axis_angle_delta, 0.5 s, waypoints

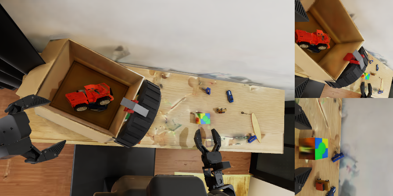R 240 -368 55, 93 7 -35, 8 -100 1, 81. L 249 302 394, 28 -57 -77, -90 -44 0, 108. Camera 277 230 1019, 9 -27 -96, 8 -96 28

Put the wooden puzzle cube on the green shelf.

right position: 5.2 0.4 -2.5; rotation: -0.06 -0.30 0.95 1.6; gripper: 8.1
left position: 0.0 0.0 0.0; rotation: -0.93 -0.37 0.08 0.1; gripper: 10.8
